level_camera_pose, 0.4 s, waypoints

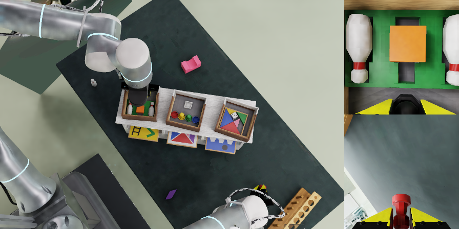R 349 1475 137, 43 60 67, -78 62 -5, 14. L -117 1353 488, 0 100 0, -100 0 8, 21. Camera 1533, 0 96 29, 100 0 0
R587869284543560567422562495014 L471838372500600500400500508021

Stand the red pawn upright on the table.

R587869285546565561413519546000 L471838372500600500400500508000
